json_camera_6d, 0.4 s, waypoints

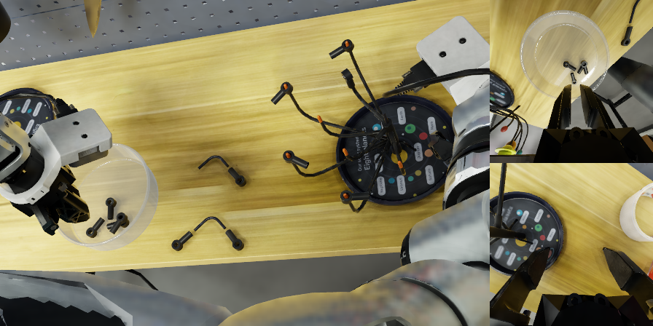R 231 -44 729, 13 -4 99, 82 -56 -13, 82. L -180 51 801, 34 42 84, 53 65 -54, 13. Camera 697, -33 -40 -85
{"right": {"position": [0.231, -0.044, 0.729], "rotation": [-0.563, -0.825, 0.044, 0.816, -0.563, -0.131], "gripper": 0.082}, "left": {"position": [-0.180, 0.051, 0.801], "rotation": [0.775, -0.632, 0.006, 0.534, 0.650, -0.541], "gripper": 0.013}}

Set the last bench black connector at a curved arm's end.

{"right": {"position": [0.232, -0.041, 0.729], "rotation": [-0.555, -0.830, 0.060, 0.819, -0.558, -0.136], "gripper": 0.082}, "left": {"position": [-0.185, 0.050, 0.799], "rotation": [0.747, -0.652, 0.132, 0.610, 0.594, -0.524], "gripper": 0.013}}
